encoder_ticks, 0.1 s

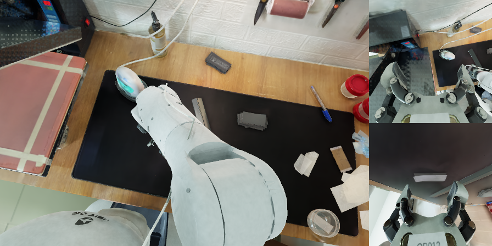R joints 45 -97 -64 -97 54 -11 60, 352 -118 29, -13 -23 -96, 87 -50 0, 94. L joints 117 64 -121 -71 -58 8 -62, 559 236 388, 54 -8 -84, -14 -99 0, 126. Camera 202 -162 774, 30 6 -95, 21 -98 0
2559,946,1324,946,2658,1918,2725,94,3382,2782,667,1238,1392,2136,1340,126

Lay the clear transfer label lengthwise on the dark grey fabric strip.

2613,968,1336,925,2669,1900,2756,95,3382,2782,667,1238,1392,2136,1340,126
